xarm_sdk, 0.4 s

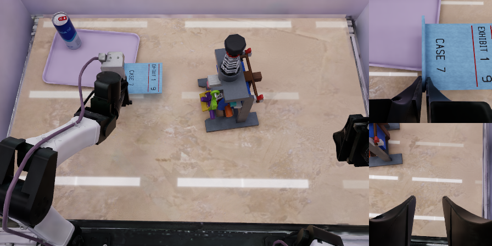R 228 -335 285, 82 5 -58, 7 -100 0, 39. L 450 208 67, 85 3 -52, 3 -100 -1, 4. Camera 1 -10 907, 37 3 -93, 2 -100 -2
right.set_servo_cartesian([227.9, -335.0, 284.7, 179.7, -54.8, 4.0])
right.set_gripper_position(391)
left.set_servo_cartesian([450.4, 208.3, 66.7, -179.0, -58.5, 1.0])
left.set_gripper_position(38)

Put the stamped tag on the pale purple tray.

right.set_servo_cartesian([227.8, -334.8, 284.7, 179.7, -54.7, 4.1])
right.set_gripper_position(398)
left.set_servo_cartesian([500.1, 263.4, 79.9, -178.9, -58.0, 1.5])
left.set_gripper_position(0)
